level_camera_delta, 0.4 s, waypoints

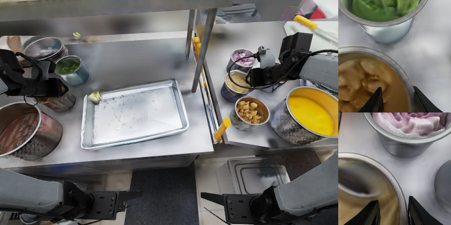R 341 465 406, -9 83 56, 99 0 15, 33. L -451 461 359, -4 82 57, 100 1 6, 33. Camera 551, -1 88 47, 100 1 0

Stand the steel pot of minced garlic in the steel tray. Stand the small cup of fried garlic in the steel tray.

R504502498500501500499 L509509496497500497499
